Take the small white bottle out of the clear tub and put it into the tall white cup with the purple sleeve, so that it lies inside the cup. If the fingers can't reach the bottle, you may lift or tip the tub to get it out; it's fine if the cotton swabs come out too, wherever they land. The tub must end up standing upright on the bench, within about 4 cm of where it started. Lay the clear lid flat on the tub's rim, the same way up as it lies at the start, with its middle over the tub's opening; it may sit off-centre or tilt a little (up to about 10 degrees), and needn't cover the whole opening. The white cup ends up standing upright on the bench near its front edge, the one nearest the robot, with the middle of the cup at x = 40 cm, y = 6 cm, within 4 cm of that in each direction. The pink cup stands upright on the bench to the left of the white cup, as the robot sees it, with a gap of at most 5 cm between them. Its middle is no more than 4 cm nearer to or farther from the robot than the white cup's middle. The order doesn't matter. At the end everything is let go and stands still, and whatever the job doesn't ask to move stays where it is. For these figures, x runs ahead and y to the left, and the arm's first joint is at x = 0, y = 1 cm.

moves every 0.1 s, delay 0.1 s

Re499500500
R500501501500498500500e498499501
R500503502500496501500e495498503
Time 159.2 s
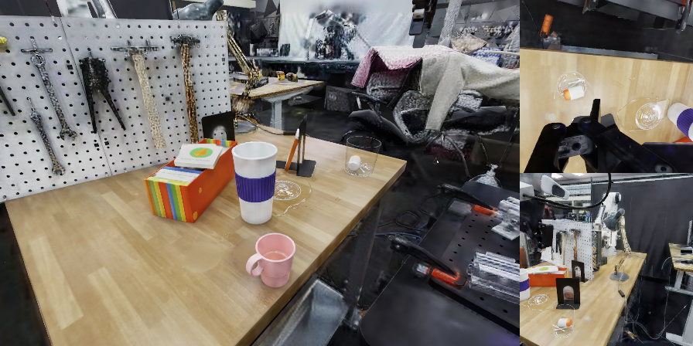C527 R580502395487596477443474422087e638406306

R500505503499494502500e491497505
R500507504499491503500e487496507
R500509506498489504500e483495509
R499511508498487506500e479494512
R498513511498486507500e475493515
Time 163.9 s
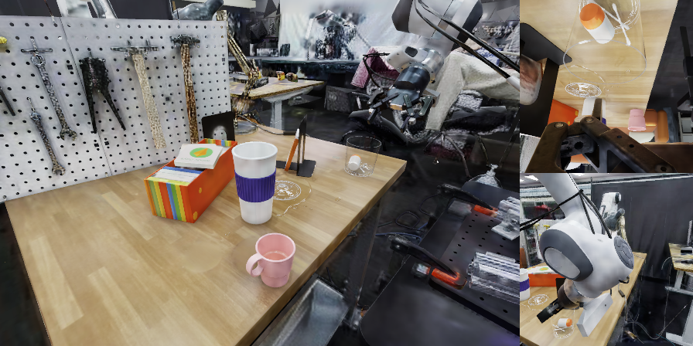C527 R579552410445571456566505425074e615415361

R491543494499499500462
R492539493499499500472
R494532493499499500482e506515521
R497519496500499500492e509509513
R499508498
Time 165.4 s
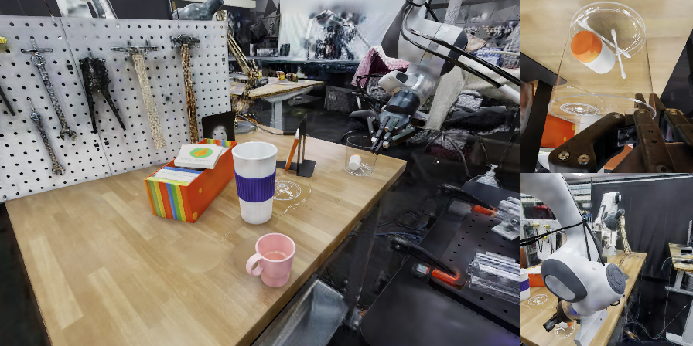C527 R576566408445571455567505426010e616420369

R502499499
R501499499
hold
hold
R500488501502500497490
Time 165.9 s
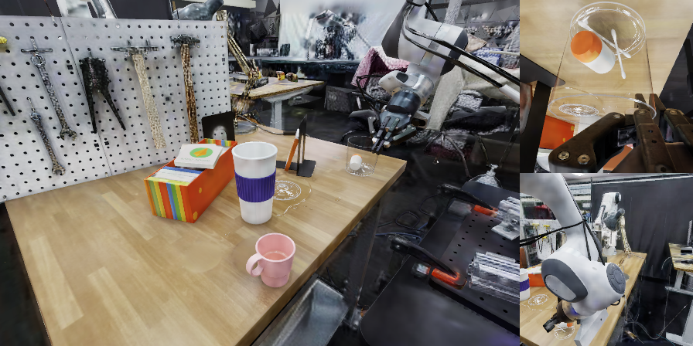C527 R576566408446571455567504426010e616419368

R500476503505499494490
R499474507511497489490
R496475509517495485490e489471455
R494479509520494482490e486472453
R493483508521493481490
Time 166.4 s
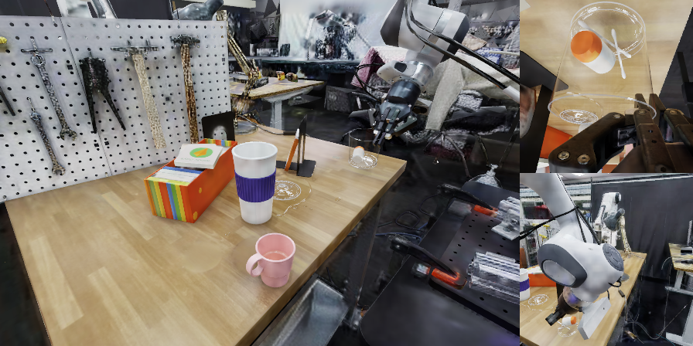C527 R577560412457582462570504429010e614415361

R497488510522493481490
R499492512522494481490
R500496515522494482490
R501498518522494482490
R501501521522494483490
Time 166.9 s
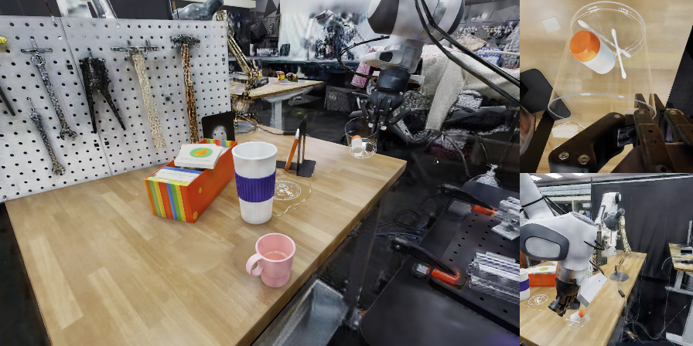C527 R578558418483597484577503437010e610410351

R502503522523494484490
R503504524523494485490
R503505524523494485490
R502508525522494485490
R500510524520495487490
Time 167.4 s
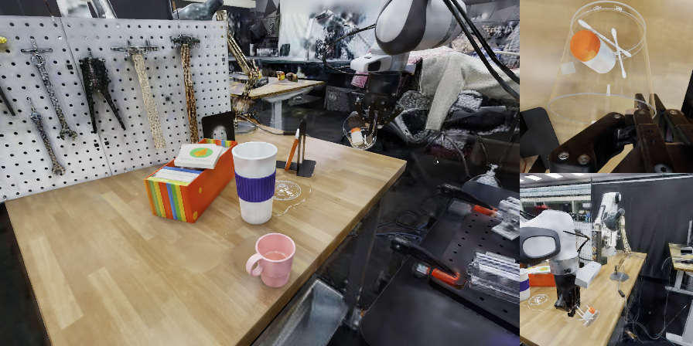C527 R581559427506599512583502445010e606410350

R497511520516496491490
R497515521515496491490
R496513521512497494490
R497515526514497492490
R497513524511497494490
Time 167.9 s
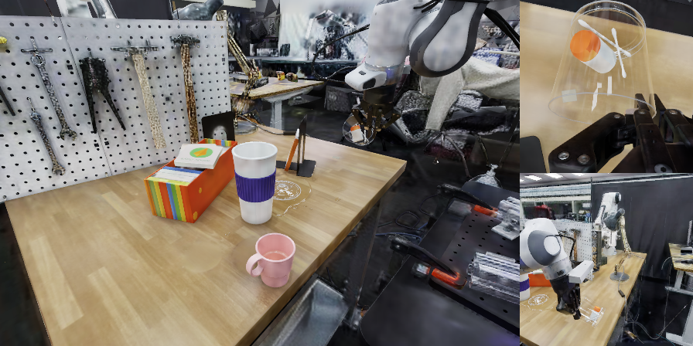C527 R583563432517594531586502449010e599412352

R497516527513496492490
R496514524511496494490
R497518528514496492490
R496515525512496494490
R497517527516496491490e462525510
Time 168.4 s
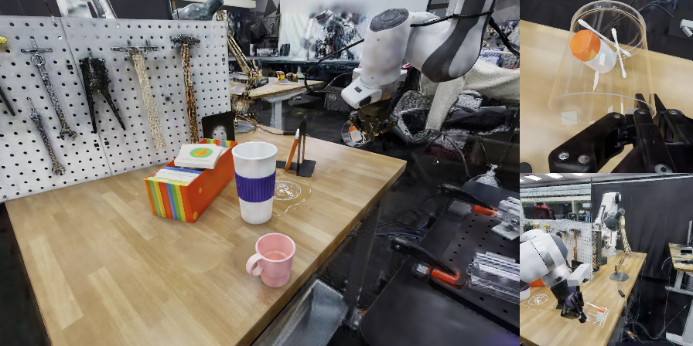C527 R584567437523586545588501453010e588418355

R498517528519496489490e462526509
R497515525524497486490
R493514519526497486490
R490511513527498486490
R490509509527498486490
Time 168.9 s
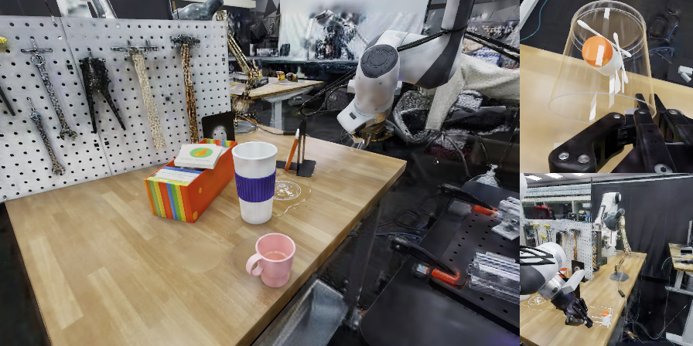C527 R586572443533567566589500455010e575425356

R493506507526498485490
R497504505526499485490
R499503504524500486490
R501502503522501487490
R502499508515501491490e476529499
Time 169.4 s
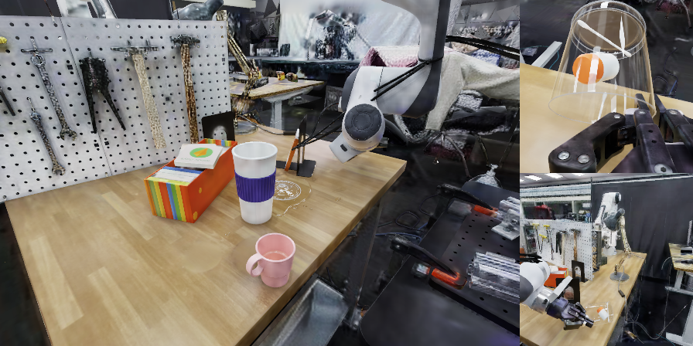C527 R584573444540538583590499457010e562435353

R504497513510501494490e488518503
R507494516505502497490
R507494514503503498490
R507494512502502499490
R506494511
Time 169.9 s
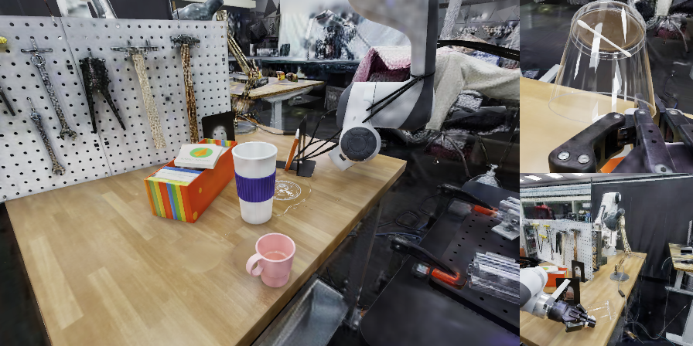C527 R585572447542531586590499457010e558440353

R505493511
R504493512
R504493512
R503494510
R502496507
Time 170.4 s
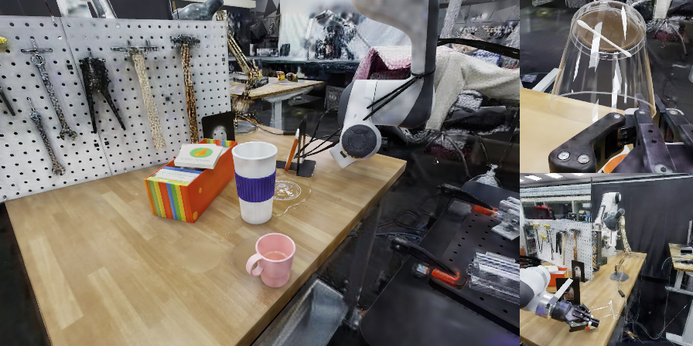C527 R587570450542529586590499456010e559440354

R501497505
R500497504
R500497504
R500497504
R500498503
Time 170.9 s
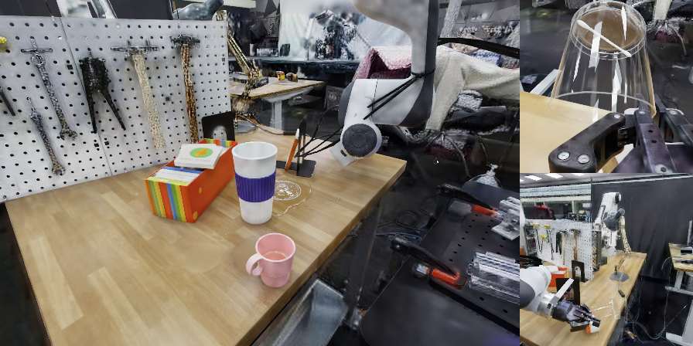C527 R587570450542529586590499456010e559440354

R500498502
hold
hold
hold
hold
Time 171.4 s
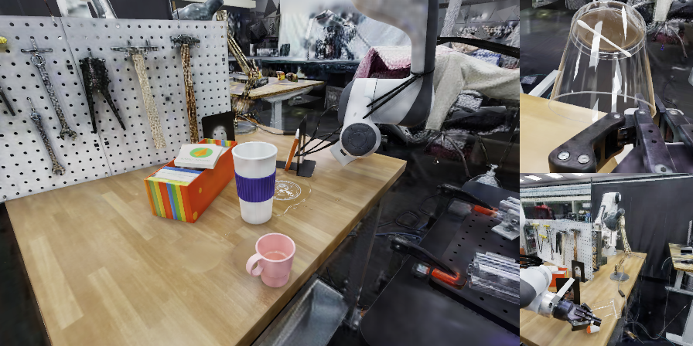C527 R587570451542529586590498456010e559440355

hold
hold
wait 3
R502498500494501503490
R502494501488501506490
R503489502482501509490
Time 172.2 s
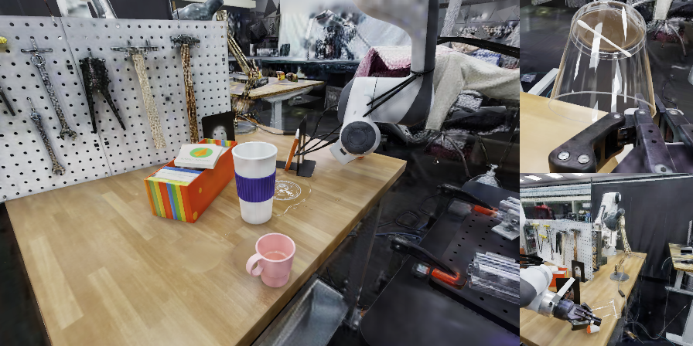C527 R587570451542533585590498456010e562437355

R504482502479501512490
R504478497477501514490
R502477491476501515490
R499478484476501515490
R497480480476502515490
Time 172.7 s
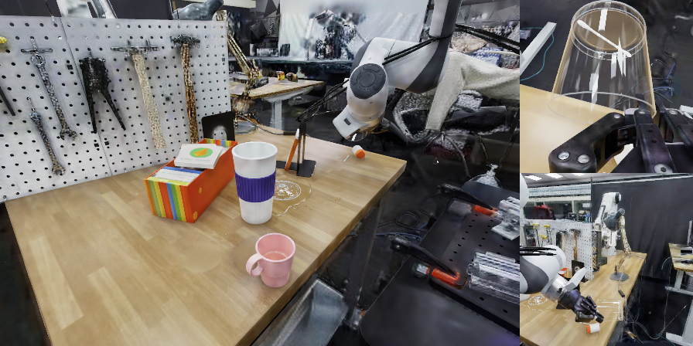C527 R588564452535562570589500455010e577425356

R495482476476503514490
R494483474476504514490
R493484472477504514490
R494487472478504513490
R496490476483502510490
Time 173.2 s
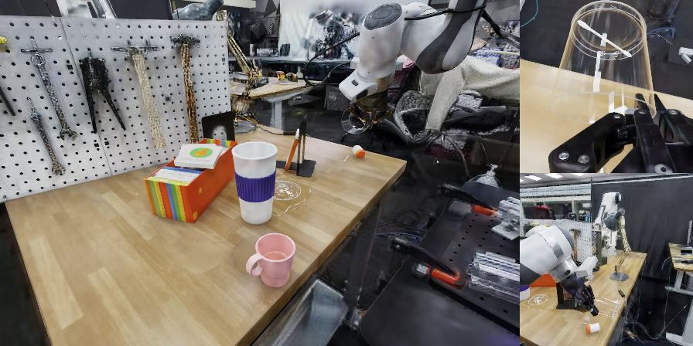C527 R586557446524585546587502451010e592415353

R496492472482502511490
R495494471483503511490
R495496472484503510490
R495495469482503511490
R495495464479504511490
